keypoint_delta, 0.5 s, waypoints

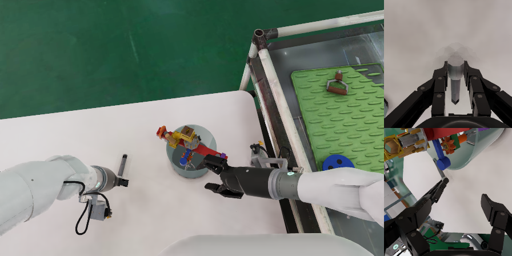R 30 846 219, -70 66 25, 45 69 -56, 70. L -244 1004 245, 3 98 22, -99 -1 17, 22. Camera 1037, 0 92 40, 100 0 0

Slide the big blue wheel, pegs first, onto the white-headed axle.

R476472538486495474527502561 L503447551550478554499485544
